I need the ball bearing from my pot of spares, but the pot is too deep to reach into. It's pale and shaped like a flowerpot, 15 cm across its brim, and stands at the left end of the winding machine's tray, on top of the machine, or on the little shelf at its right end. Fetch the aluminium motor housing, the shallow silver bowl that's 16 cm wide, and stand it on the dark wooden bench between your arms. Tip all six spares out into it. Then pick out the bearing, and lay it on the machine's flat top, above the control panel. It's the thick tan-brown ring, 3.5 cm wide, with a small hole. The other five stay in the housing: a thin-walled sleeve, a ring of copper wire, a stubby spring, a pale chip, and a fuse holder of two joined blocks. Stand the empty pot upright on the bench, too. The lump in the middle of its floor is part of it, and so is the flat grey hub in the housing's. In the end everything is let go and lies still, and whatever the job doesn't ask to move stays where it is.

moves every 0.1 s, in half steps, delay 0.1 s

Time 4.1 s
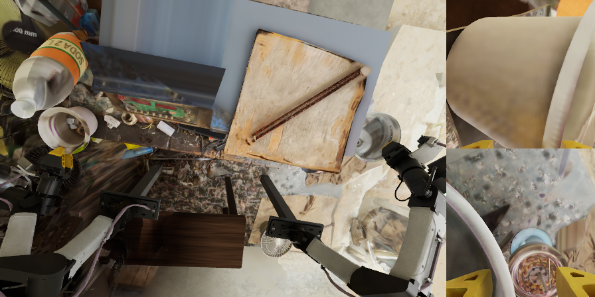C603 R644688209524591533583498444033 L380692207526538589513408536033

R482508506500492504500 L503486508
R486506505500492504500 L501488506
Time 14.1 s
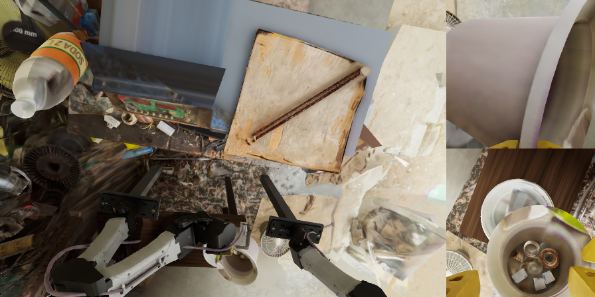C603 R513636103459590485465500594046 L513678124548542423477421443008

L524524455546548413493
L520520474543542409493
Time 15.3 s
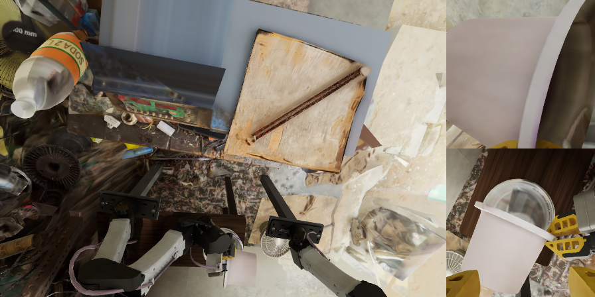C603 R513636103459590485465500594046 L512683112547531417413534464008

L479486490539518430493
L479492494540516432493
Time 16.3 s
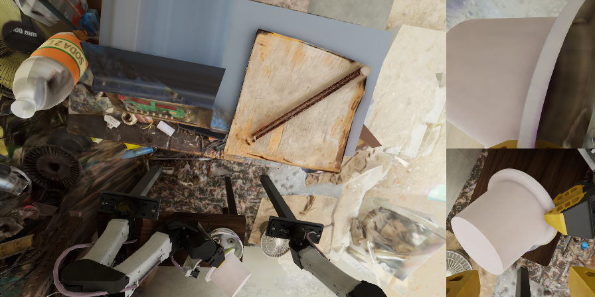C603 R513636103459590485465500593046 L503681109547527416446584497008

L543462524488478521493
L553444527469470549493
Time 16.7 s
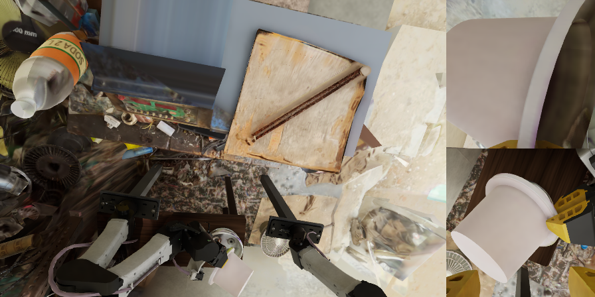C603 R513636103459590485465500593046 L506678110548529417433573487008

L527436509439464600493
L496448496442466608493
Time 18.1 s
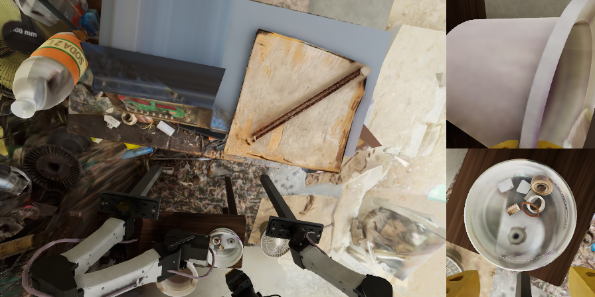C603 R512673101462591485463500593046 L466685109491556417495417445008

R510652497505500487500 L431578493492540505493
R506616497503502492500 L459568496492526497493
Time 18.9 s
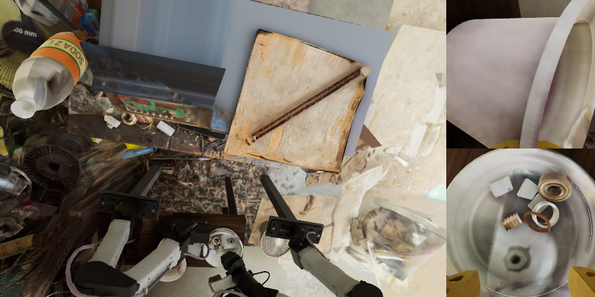C603 R509694099462591484462500592046 L459702107476554420483416448008

R515526507503504494500 L490504499497500508493
R513520507503504494500 L490504499497500508493
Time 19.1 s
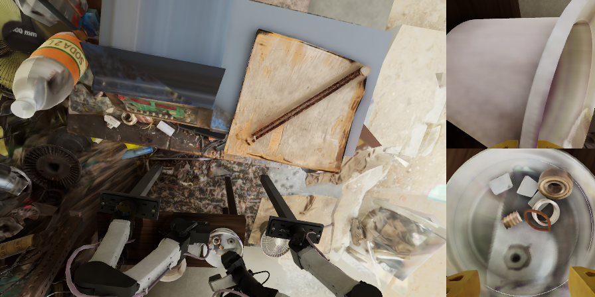C603 R510695099463592485462500593046 L459702107476554420483416448008

R506512503 L490502499497500508493
R502506502 L492500499497500506493
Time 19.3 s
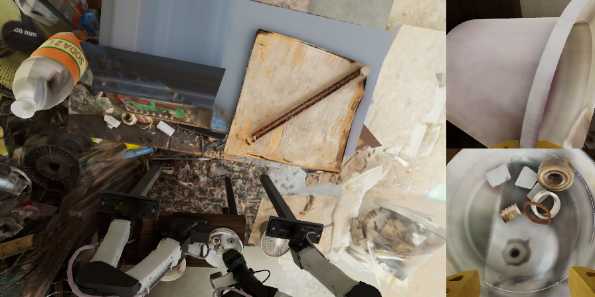C603 R511697100464592486463500593046 L458703107475554420484416448008

L496498500
hold
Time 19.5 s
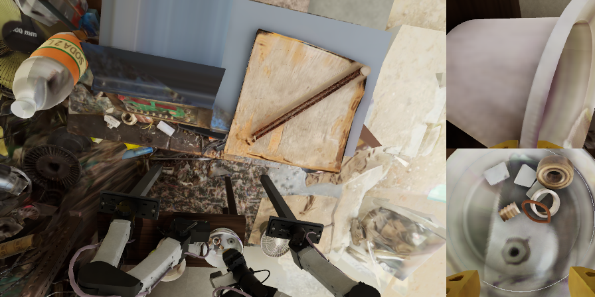C603 R511698100465593486464500593046 L458703107475553419484415449008

hold
hold
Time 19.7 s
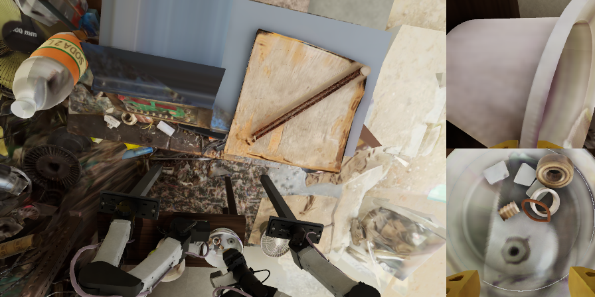C603 R511698100465593486464500593046 L458703107474553419485415450008

hold
hold
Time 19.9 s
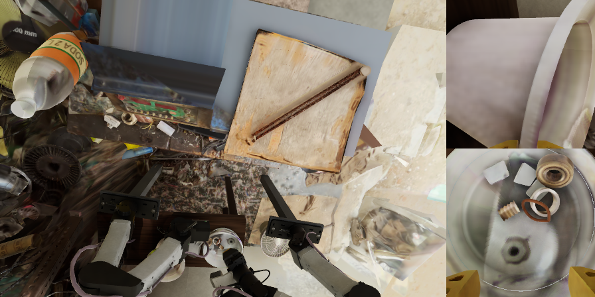C603 R511698100465593486464500593046 L458703107474552419485415450008

hold
hold
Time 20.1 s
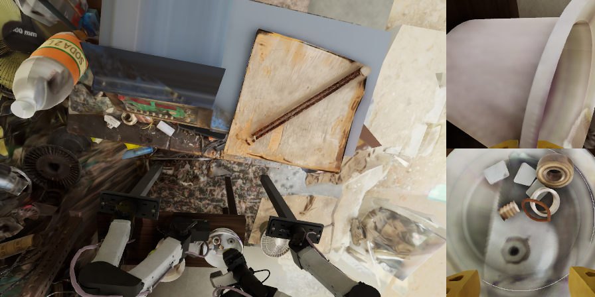C603 R511698100465593487464500593046 L458703107474552419485415450008

hold
R502506496500502504500 L500504500502500500514
R503514494501504508500 L498508500502500500513
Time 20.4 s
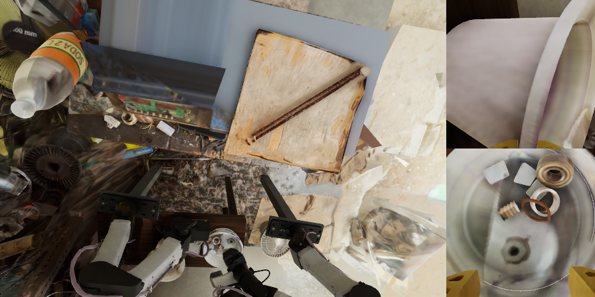C603 R511698100464592486464500593046 L458703107474552419486415450009

R502518498503508508500 L498508500502500500532
R498514502503512510500 L494510503504500502522
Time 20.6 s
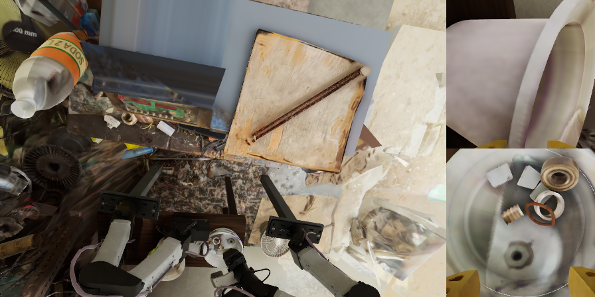C603 R511700099462592487464499593046 L458702107474551418486414451025

R490510505503516512500 L494510503506502501510
R490512505503518512500 L496512504506502501500
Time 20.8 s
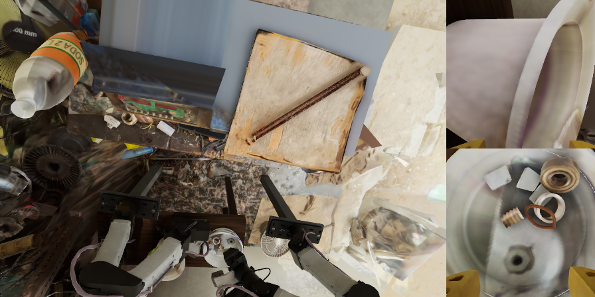C603 R511701098459590488466497594046 L458702107474550418486414451041

R489514507503520514500 L523488532505498493500
R489516507504520516500 L554466559507494485500
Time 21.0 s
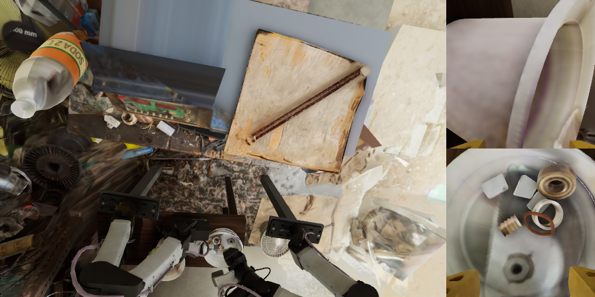C603 R510702098455588489469496595046 L457702107473550417489413451041

R487516509506522518500 L562432584506496477500
R487514509506522518500 L550412598507504471500
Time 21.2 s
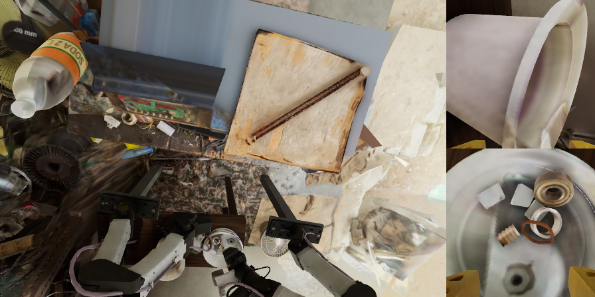C603 R509703098450586491473494596046 L460697112476549416496413451041

R487514511506524518500 L543412608515486466500
R485514513506524518500 L552420618522470460500
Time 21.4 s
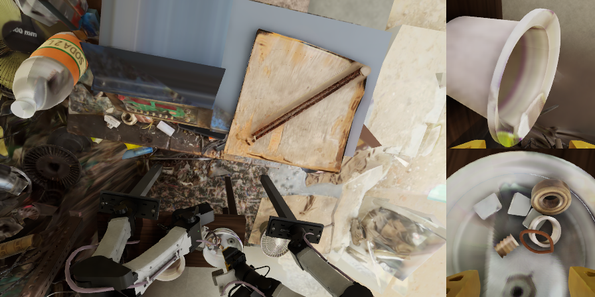C603 R507704097445583494477492597046 L464688120481548414500413451041

R485512513506524518500 L553430628531444467500
R485512515506524518500 L551438636534426477500
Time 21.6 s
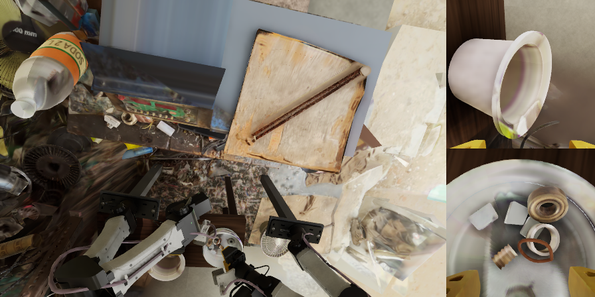C603 R506705097440580497482490598046 L469681130498552414498414448041

R483512516506524518500 L534442643535412489500
R485514515506524518500 L522442647532404499500
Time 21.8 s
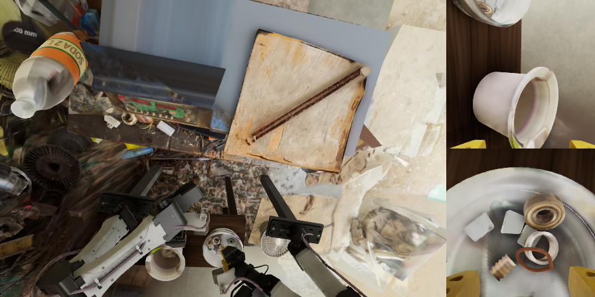C603 R505706097436577500487489599046 L474676141522557421503418442041

R485514515506524518500 L505442650531400505500
R485514515506522518500 L493442653527398509500
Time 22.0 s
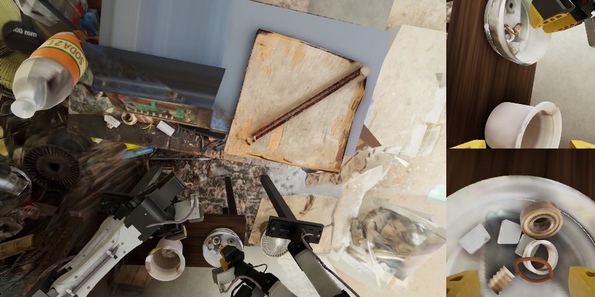C603 R503708097432573504493488599046 L475670153544561434518422440041

R482512520506524518500 L473442655525394512500
R482510522506524518500 L455440655523392514500
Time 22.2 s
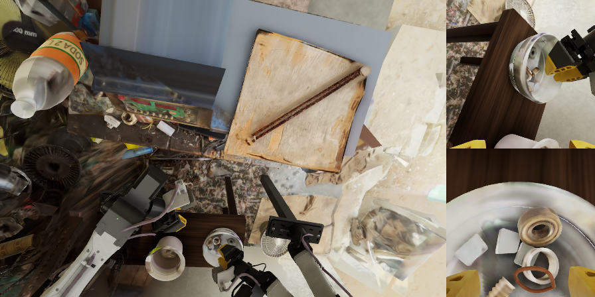C603 R502709097429570507498487599046 L475665166561564453535426443041

R482512524505522514500 L432440649522392518500
R484514524505518510500 L418438647520390520500
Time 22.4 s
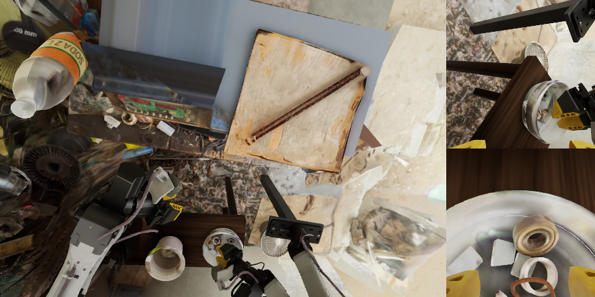C603 R500710098426566511503487599046 L471660178570567477551429451041

R484516522505514506500 L397440637520388522500
R482514518503510506500 L380438628518386524500
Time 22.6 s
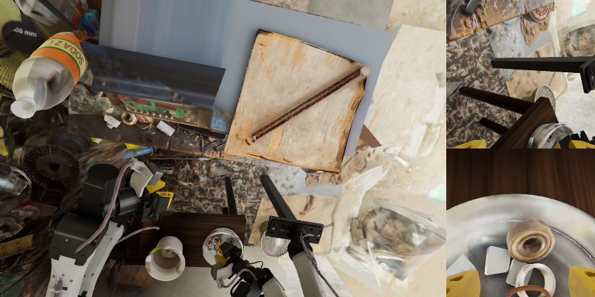C603 R499712099425565514506486599046 L465655190572570501565433465041

R481514514502508504500 L360438612517386527500
R481514516502508504500 L347438603515386527500
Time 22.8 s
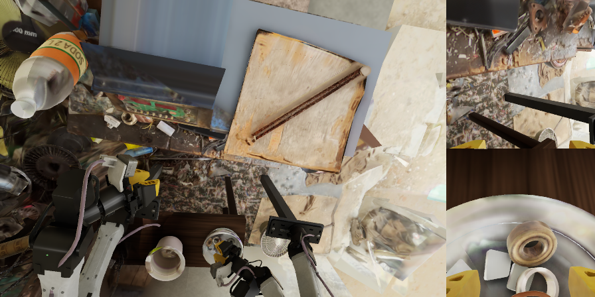C603 R498713099424564514507487599046 L456651199565572524576437483041

R479512514502506504500 L349446581511394527500
R477510512502506504500 L355450562509402527500
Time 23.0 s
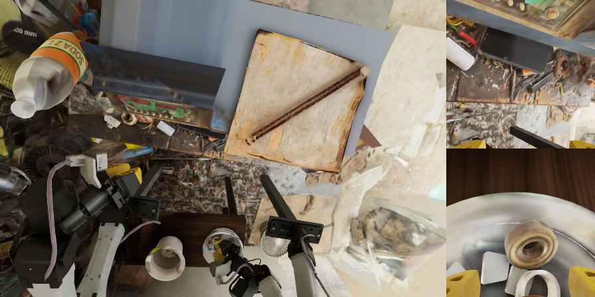C603 R497715099424563515509487599046 L445646207552574542581441503041

R479506508502504502500 L385466539506424524500
R476502502502500504500 L410478527504442520500
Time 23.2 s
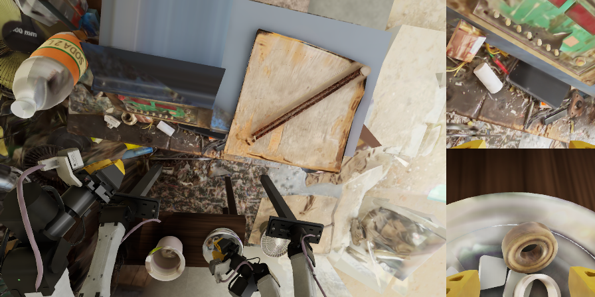C603 R497716100424563516510487599046 L436644211538576552581445521041

R476494498 L441484516504462516500
R480494498 L459482512505476514500
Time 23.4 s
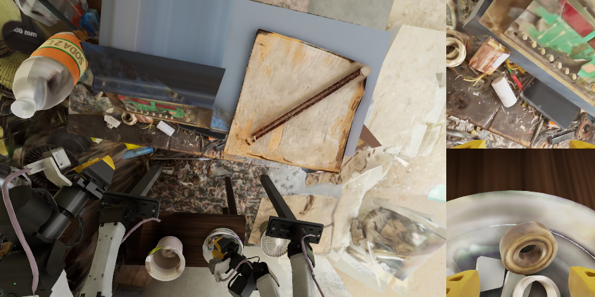C603 R496717100424563516510487599046 L431643212530578556579447531041

R482494500 L471480511507484511500
R482494500 L475482508507486511500
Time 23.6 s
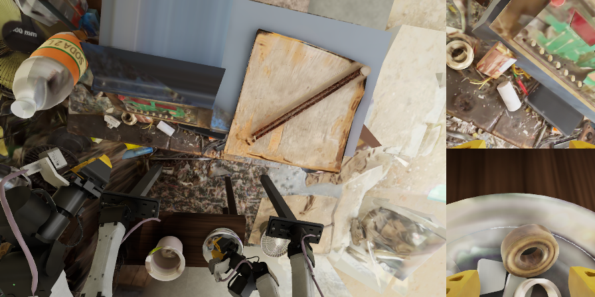C603 R496717100423562516509487599046 L430643212527578556579448533041

R482494500 L477480508507488511500
R482494500 L477482508507488509500
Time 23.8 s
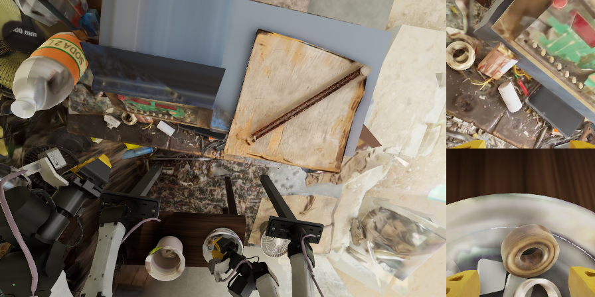C603 R496717100423562516509487599046 L429643212526578557579449534041

R488496501 L481486508507492507500
R494498501 L486492505503494506500
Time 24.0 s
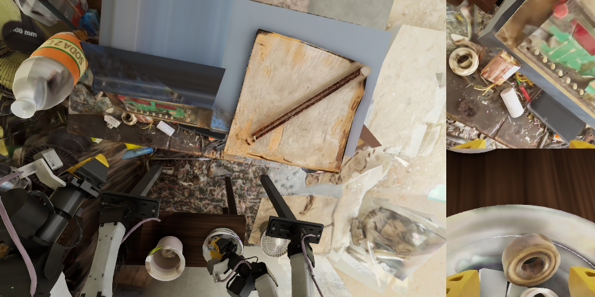C603 R495716100423562516510487599046 L428642213524578558579450535041

L492496501
L498496500
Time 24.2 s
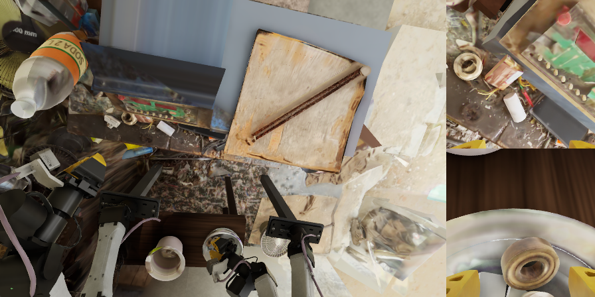C603 R494716100423562516510486599046 L427641213521578559579451536041

hold
hold
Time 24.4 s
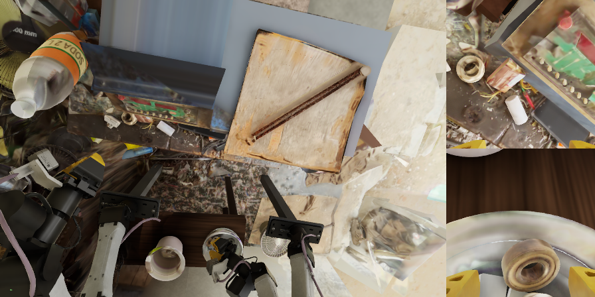C603 R494716100423561516510486599046 L426641214520578560579451537041

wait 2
R491510507
R483520514500498498500
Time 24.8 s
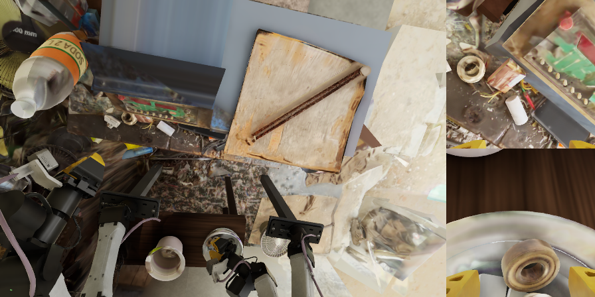C603 R494716100423561516510486599046 L426641214520578560579451537041

R481526514
R486526505502494496500
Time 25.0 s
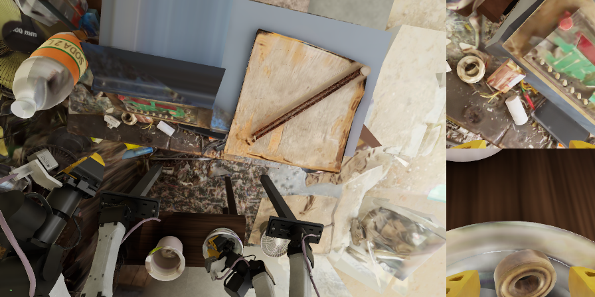C603 R492718102423561517511487599046 L426641214520578560579451537041

R490518497500492498500
R494516497500494500500
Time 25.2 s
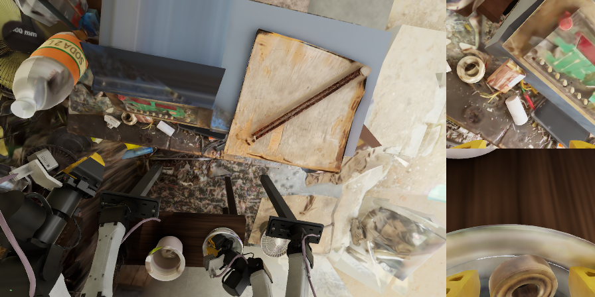C603 R491719102423561516510487599046 L426641214520578560579451537041

R498510498
R500508498
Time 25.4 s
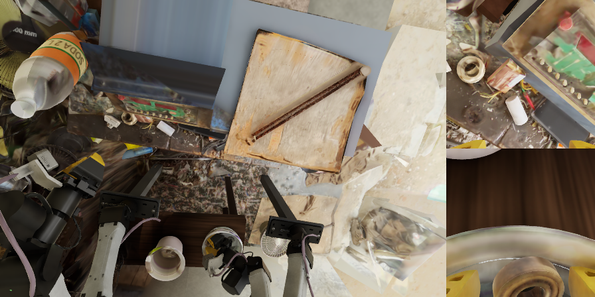C603 R490720102422561514508487599046 L426641214520578560579451537041

R502504500
hold
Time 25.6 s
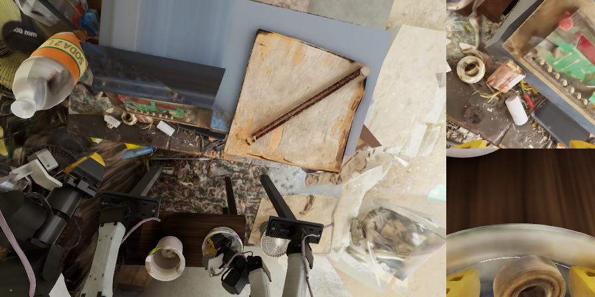C603 R490721102422561514508487599046 L426641214520578560579451537041

R502504500
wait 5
R502502500502498498460
R502502500502498498460
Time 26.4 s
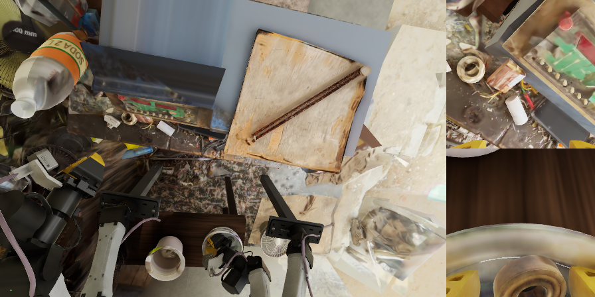C603 R490721102422561514508487599041 L426641214520578560579451537041

R502502502502500498465
R502502502500500498465
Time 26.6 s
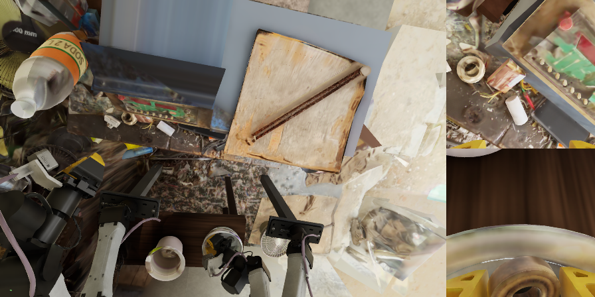C603 R490721101422561514507487599036 L426641214520578560579451537041

R502502502500500498465
R508472495498498500490
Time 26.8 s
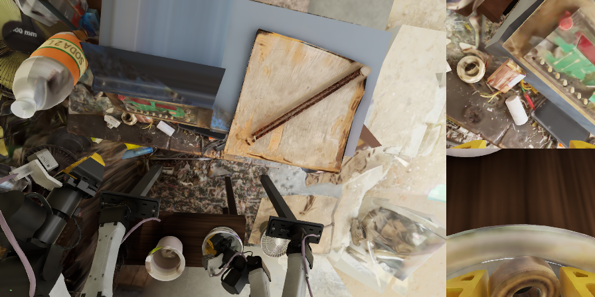C603 R490721101422561514507487599036 L426641214520578560579451537041

R511444489496498504490
R518412482493496511490
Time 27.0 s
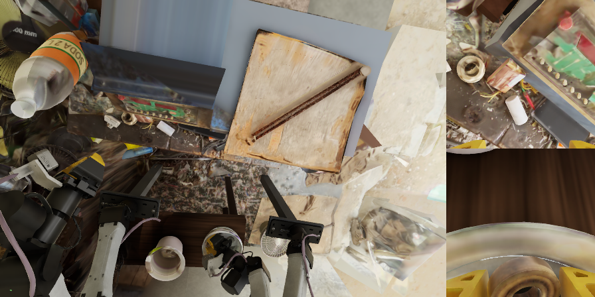C603 R491720102424563514506485599036 L426641213520578560579451537041

R520388478490498517490
R548382473487494509490
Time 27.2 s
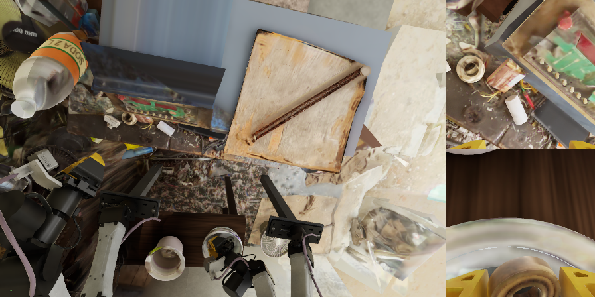C603 R493715101424564513505485599036 L426641213520578560579451537041

R572384475486492501490
R594404479483486492490
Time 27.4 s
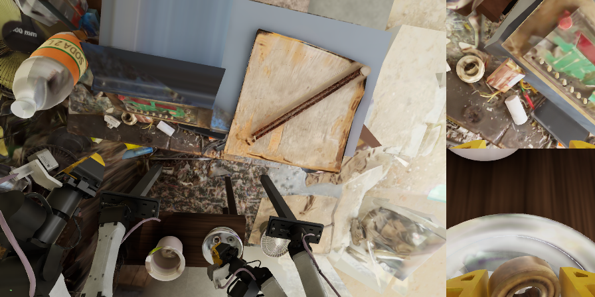C603 R498707100426566511500484599036 L426641213520578560579451537041

R600422478480482484490
R585458488484486481490
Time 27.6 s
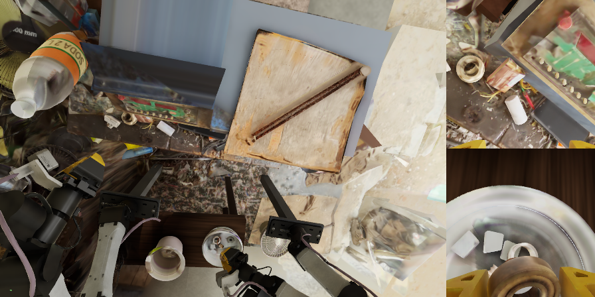C603 R508700100431572508495484599036 L426641213520578560579451537041

R563476490485490485490
R529482485487496495490
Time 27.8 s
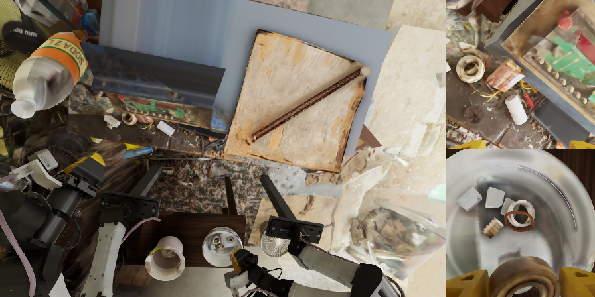C603 R516699101437577505489486598036 L426641213520578560579451537041

R506480481486498503490
R494480480489500507490
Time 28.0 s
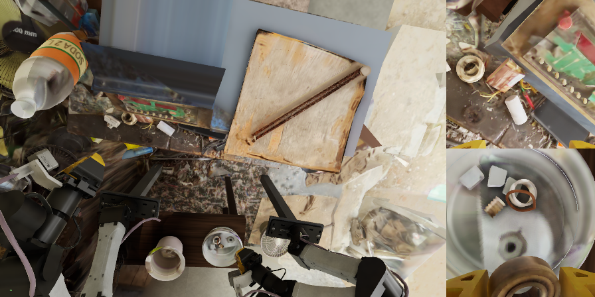C603 R519699101440580503487487598036 L426641213520578560579451537041

R492480485491500507490
R491478487491502509490
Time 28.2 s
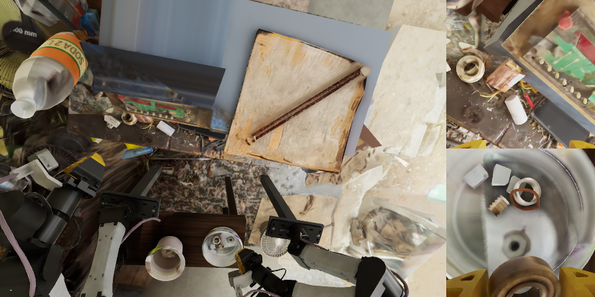C603 R519699101440580502487488598036 L426641213520578560579451537041

R491478487491502509490
R493480489493502507490
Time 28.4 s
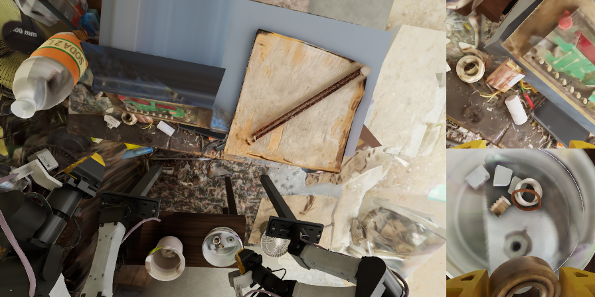C603 R519699101440580501487489599036 L426641213520578560579451537041

R493484491497502506490
R493490495
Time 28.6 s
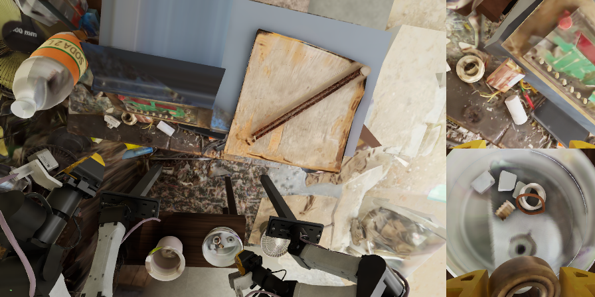C603 R519697099438579499487491599036 L426641213520578560579451537041

R496496500
R496498504
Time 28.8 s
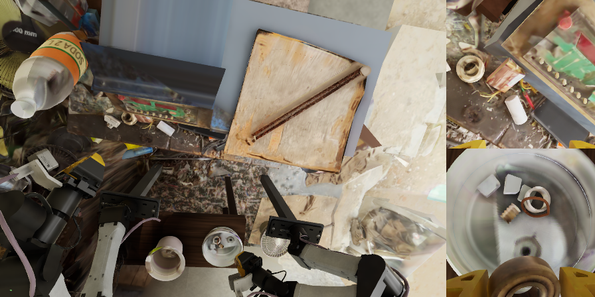C603 R519697099438579498487492599036 L426641213520578560579451537041

R496498504
R496498502
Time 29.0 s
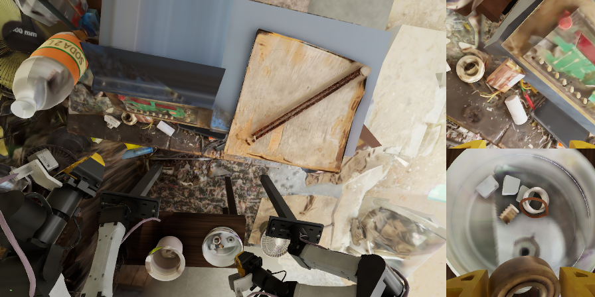C603 R519697099438578499488492599036 L426641213520578560579451537041

hold
hold
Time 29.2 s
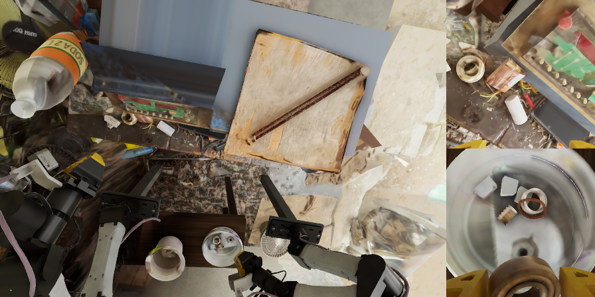C603 R519697099437578500488491599036 L426641213520578560579451537041

hold
hold
